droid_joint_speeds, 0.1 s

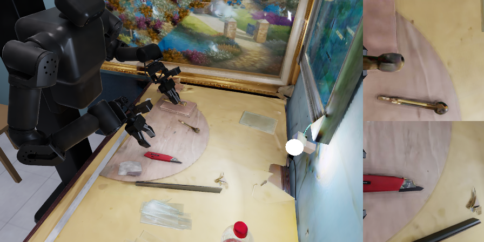R joints 7 -23 33 -135 -72 54 -78, 305 -65 110, 59 4 -80, 6 -100 0, 58. L joints 32 32 16 -141 42 67 8, 315 295 85, 59 -13 -80, -21 -98 0, 17. Camera 638 -755 834, -21 75 -63, 96 28 1

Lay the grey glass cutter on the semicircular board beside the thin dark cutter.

[0.00, 0.00, 0.00, 0.00, 0.00, 0.00, 0.00, 0.45, 0.02, 0.08, -0.17, -0.02, -0.06, -0.07, -0.03, 1.00]
